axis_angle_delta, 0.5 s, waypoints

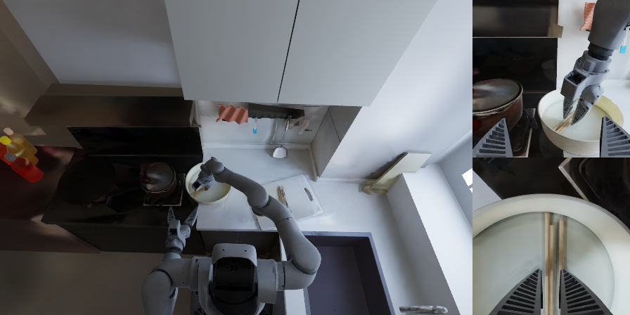R 566 192 56, 17 19 -97, 65 71 25, 24. L 348 255 236, 94 -1 -33, 1 -100 3, 119. Camera -139 9 1412, 57 -1 -82, 2 -100 2

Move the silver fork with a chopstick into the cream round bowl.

right position: 0.0 -0.6 1.3; rotation: -0.84 -0.49 0.24 0.1; gripper: 2.6
